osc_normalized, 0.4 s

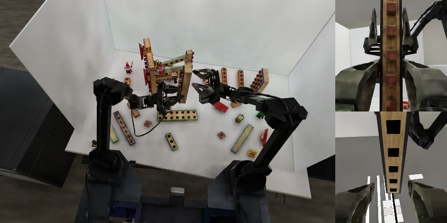R 304 -44 396, -4 87 50, -100 -3 -3, 54. L 302 6 296, 2 -88 48, -100 -5 -5, 31. Camera -197 31 996, 50 3 -87, 7 -100 1

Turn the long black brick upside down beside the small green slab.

[-0.020, 0.038, 0.077, 0.051, 0.026, 0.135, -0.61, 0.010, -0.007, -0.005, 0.012, -0.009, 0.002, 1.00]
